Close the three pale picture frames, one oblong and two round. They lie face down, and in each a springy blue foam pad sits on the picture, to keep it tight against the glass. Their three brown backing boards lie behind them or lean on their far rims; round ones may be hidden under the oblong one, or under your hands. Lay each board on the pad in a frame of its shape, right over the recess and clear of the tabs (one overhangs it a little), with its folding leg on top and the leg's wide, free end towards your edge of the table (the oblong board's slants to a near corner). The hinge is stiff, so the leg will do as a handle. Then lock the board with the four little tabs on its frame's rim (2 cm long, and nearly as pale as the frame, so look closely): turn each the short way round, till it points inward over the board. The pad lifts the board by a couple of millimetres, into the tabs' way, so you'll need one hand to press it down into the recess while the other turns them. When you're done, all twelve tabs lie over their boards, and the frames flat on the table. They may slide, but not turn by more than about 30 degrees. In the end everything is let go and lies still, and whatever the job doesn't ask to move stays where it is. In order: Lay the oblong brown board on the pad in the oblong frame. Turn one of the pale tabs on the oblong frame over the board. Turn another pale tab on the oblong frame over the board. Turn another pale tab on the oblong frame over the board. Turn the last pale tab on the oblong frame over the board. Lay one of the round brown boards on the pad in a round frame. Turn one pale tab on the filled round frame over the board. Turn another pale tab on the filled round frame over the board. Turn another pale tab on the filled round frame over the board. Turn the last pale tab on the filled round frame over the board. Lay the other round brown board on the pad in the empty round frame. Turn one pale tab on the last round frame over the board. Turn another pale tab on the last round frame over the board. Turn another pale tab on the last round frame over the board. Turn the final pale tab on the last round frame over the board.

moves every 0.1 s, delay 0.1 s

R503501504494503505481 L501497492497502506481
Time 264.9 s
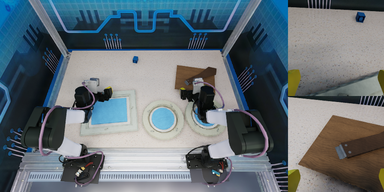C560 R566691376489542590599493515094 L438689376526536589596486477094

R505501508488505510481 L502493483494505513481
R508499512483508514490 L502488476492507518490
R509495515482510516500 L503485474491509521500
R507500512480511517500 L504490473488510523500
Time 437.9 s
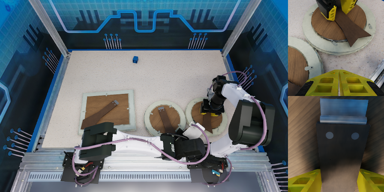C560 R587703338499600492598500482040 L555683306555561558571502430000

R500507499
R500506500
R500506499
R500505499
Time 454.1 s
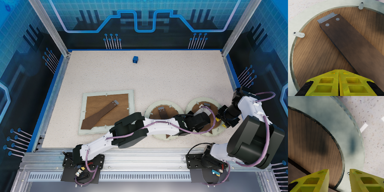C560 R600700322500600498563498422024 L577704336558561554567503426000

R495498484501491501500 L489539492495503510500
R497503490500495501500 L488539492495503510500
R498502494500497501500 L488539492495503509500
R501501499502498500500 L489539492495503509500
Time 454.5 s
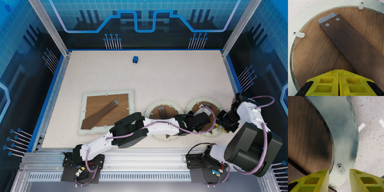C560 R599702317499600496568498426024 L577704336558561554567503426000

R502502502503499499500 L488540492495503510500
R502501502503499499500 L488540492494503510500
R503501503503499499500 L488540492494503510500
R503500504503499499500 L488539492495503510500
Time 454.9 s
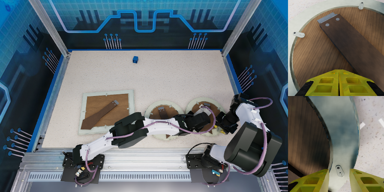C560 R599703317499600496568498427024 L577704336558561554567503426000

R503501503503499500500 L488539492495503510500
R503501503 L489539492495503509500
R503502503503499500500 L488539492495503510500
R503502503503499500500 L488539492495503510500
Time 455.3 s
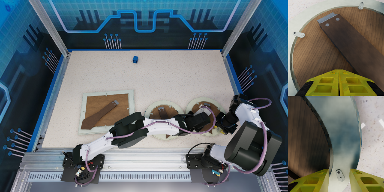C560 R599705317499600496568498427024 L577704336558561554567503426000

R502501503 L488540492494503510500
R502501502 L488539492495503510500
R502501502 L488539492495503510500
R502501502 L488539492495503509500
R502501502 L489539492495503510500
R502501502 L488539492494503510500
R502501502 L488540492494503510500
R502501502 L488539492495503510500
R500501503502499500484 L489539492495503509500
R499500504502499500484 L489539492495503509500
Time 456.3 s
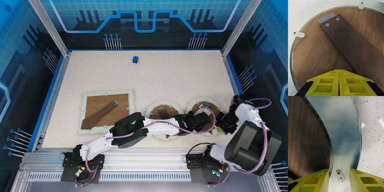C560 R599705317499600496568498427017 L577704336558561554567503426000

R498501505502519500492 L488539492495503510500
R500501503501539499500 L488540492494503510500
R500501503501555499500 L488540492494503510500
R500501503501564499500 L488539492495503510500
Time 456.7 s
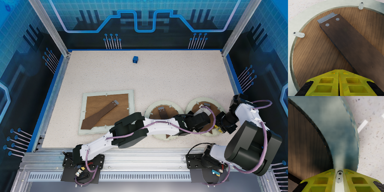C560 R599705318499600497553498415008 L577704336558561554567503426000

R500501504501568500500 L488539492495503510500
R500501504501570500500 L488539492495503510500
R499501504501571500500 L488539492495503510500
R499501505502571500500 L488539492495503510500
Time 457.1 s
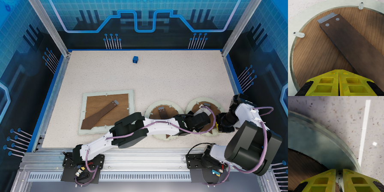C560 R599705318499600497484497401008 L577704336558561554567503426000

R499501505502571500500 L488539492495503510500
R499501505502571500500 L488539492495503510500
R499501505502552500500 L488539492495503510500
R499501505502533500500 L488539492495503510500
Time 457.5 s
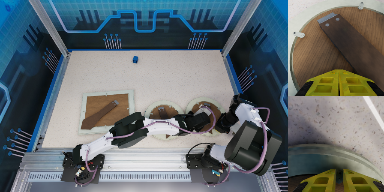C560 R599705318499600497427497431008 L577704336558561554567503426000

R499501505502517500500 L488539492495503510500
R499501505502509500500 L488539492495503510500
R499501505502504500500 L488539492495503510500
R499501505502502500500 L488539492495503510500
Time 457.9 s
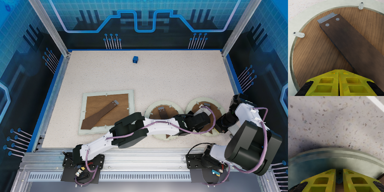C560 R599705318499600497419498441008 L577704336558561554567503426000

R499501505 L488539492495503510500
R499501505 L488539492495503510500
R499483505502500501516 L493524494496503506500
R499464505502500501516 L497509496497503502500
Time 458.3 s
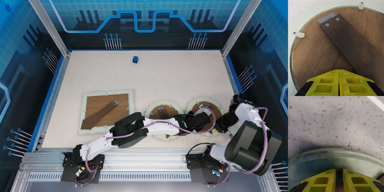C560 R599705318499600497418498442011 L577704336558561554567503426000

R501465507503487500509 L499495497498502500500
R499471502502474500500 L501482498499502499500
R495483494499462501500 L504468499499502497500
R494487493499468502500 L504467499499502496500
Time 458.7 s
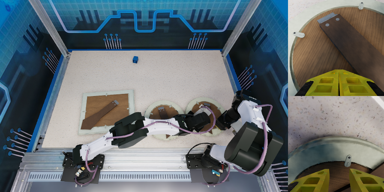C560 R600699321500600499428500430023 L577704336558561554567503425000

R495487495500458501500 L492461496499502496500
R496487496500447501500 L479453494499502496500
R496487497500455501500 L479454494499501496500
R496487497501456501500 L475451496499501494500
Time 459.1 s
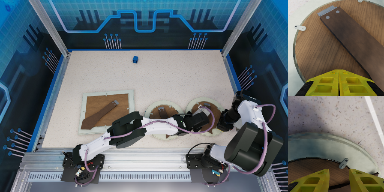C560 R600699320500600498461498408023 L571703333556566551565504424000

R497487498501455501500 L473450497500500492500
R497487498501452501500 L464451495500500491500
R497487498501450501500 L466445497500499488500
R497487498501449501500 L470441498501499486500
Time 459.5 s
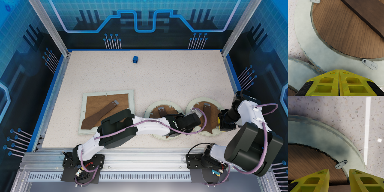C560 R599699320499600498496498400023 L559704330551571548564505423000

R497487499501448501500 L473440498501499485500
R498487499501448501500 L473442498501499485500
R498487499502448500500 L471446497500499485500
R498487500502448500500 L470449497500499485500
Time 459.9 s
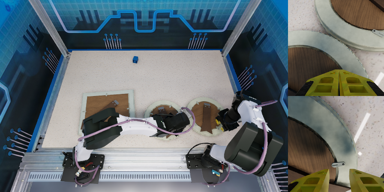C560 R599699319499600497547498412023 L543698326551573545563504423000

R498487500502448500500 L469451497500499486500
R498487500502448500500 L470452496500499486500
R498487500502448500500 L470453496500499486500
R498487500502448500500 L467456495500499487500
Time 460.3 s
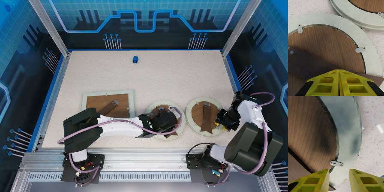C560 R599699319499600497578499438023 L531694324552574543563501422000

R498487500502447500500 L465460494500499488500
R498487500502447500500 L463463494499499490500
R485488503502456500500 L462466493499499491500
R471489505502466500500 L460468493499500493500
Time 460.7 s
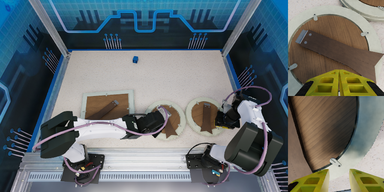C560 R599699320500600497598500480023 L519688321554573542563497423000

R461489506502474500500 L459471491499500494500
R458491503501480501500 L458473491498500494500
R458494501500484501500 L457476490498501495500
R459495500499487501500 L456478490498501496500
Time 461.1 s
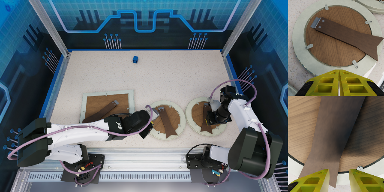C560 R587699324501600499599499513023 L506683318555573540564494423000

R459495501499488501500 L470482492500501496500
R462495501500490501500 L484486495501501496500
R467495502500492501500 L495490497501501496500
R474495503500495500500 L498490499502501496500
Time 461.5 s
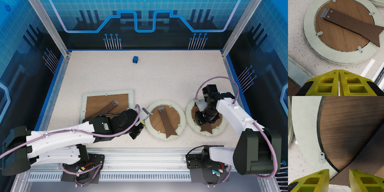C560 R574699325501600498595500531023 L497681316555574538564492424000

R485499505 L499488500502501495500
R493502506 L500487501503501494500
R498500508504502501500 L500487501503500494500
R499502506504501501500 L501489502502500495500
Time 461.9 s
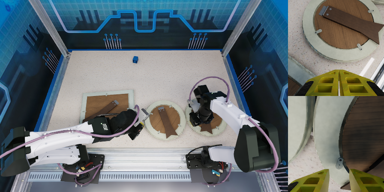C560 R569701324501600496594500534023 L496681316556574538563492423000

R499504505503501501500 L503492502502500496500
R499503504 L503496502
R499501505 L504496502
R499500505503501501500 L503496501
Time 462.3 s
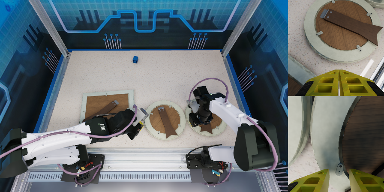C560 R569703324501600496594500534023 L495679316557573539563491423000

R499501504503501501500 L503496501
R499502503 L502497501
R499502504
R499502504
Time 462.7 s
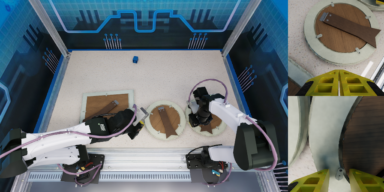C560 R569705324501600497594500533023 L496678316558571539563491423000

R499501504
R499501503
R499501503
R499501503
R499501503
R499501503
R499501503
R499501503
R499501504502500501485
R500501505502500501485
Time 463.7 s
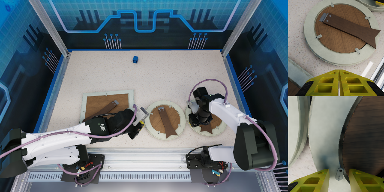C560 R569705324501600496594501533020 L496678316559571539563491423000

R501501506502479500492
R501501505502458500500
R501501505502440501500
R501501505501430501500
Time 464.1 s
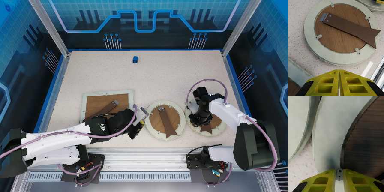C560 R569705325501600497586500551009 L496678316559571539563491423000

R500501506501425501500
R499501505501423502500
R499501505501422502500
R498501505501422502500
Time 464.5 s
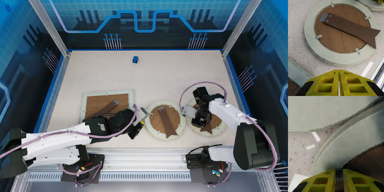C560 R570705325503600498534501594009 L496678316559571539563491423000

R498501505500421502500
R498501504500421503500
R498501503500442503500
R497501503500464503500
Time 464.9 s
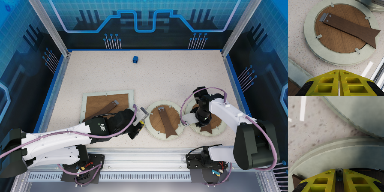C560 R570705326503600499456502590009 L496678316559571539563491423000

R497501503500481503500
R497501503500490503500
R497501503500494503500
R497501502500496503500
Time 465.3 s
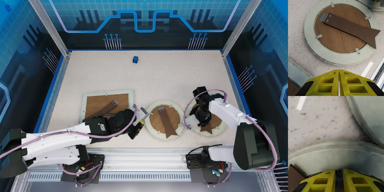C560 R570705327503600500444502583009 L496678316559571539563491423000

R497501502500497503500
R497501502500498503500
R498486502500498503524 L500500500500500501532
R498471502500498503524 L500500500500500501532
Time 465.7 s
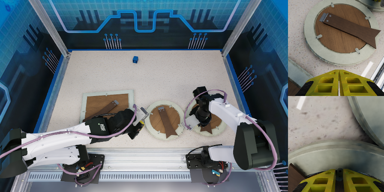C560 R570705326503600499443502582018 L496678316559571539563491423012

R496463503501503503514 L500500500500500501521
R496459502501508503500
R496463496501515503500
R496467493500521503500
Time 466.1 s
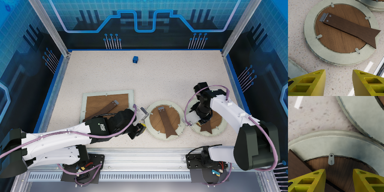C560 R569698330503600502447500585032 L496678316559571539563491423032

R495469493500525503500
R494469494501526503500
R493469494502527503500
R493468494503527503500
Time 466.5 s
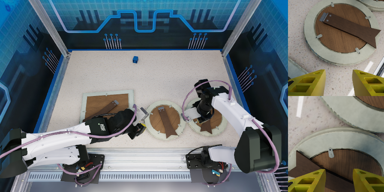C560 R568693330503600503469498595032 L496678316558571539563491423032

R494468495503527503500
R495468496503528503500
R496469496503528503500
R496468495503528503500
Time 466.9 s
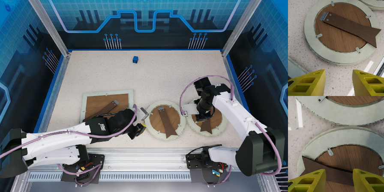C560 R567688330502600504491496599032 L496678316558572539563491423032

R496469495503526503500
R497471495503523503500
R498473495503520502500
R499477494503514502500
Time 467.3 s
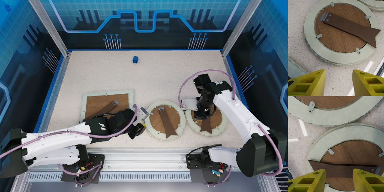C560 R565683331502600506517494598032 L496678316558571539563491423032

R499477495503513502500
R499477495504513501500
R498475497504514502500
R499475497504513501500
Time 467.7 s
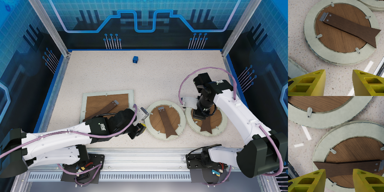C560 R565681330502600506527494596032 L496678316558571539563491423032

R501478497504510501500
R501481496503506501500
R502483495503503501500
R502483496503502500500
